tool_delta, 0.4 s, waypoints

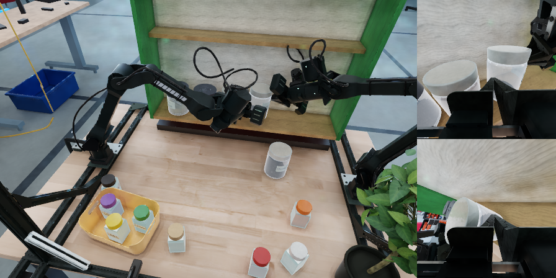R 242 494 792, -61 53 59, 73 66 16, 0. L 145 497 764, 52 22 83, 85 2 -53, 0. Camera 717, 1 66 75, 100 -1 0

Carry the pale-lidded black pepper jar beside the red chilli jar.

R492515518502498498500 L479501513503499499500
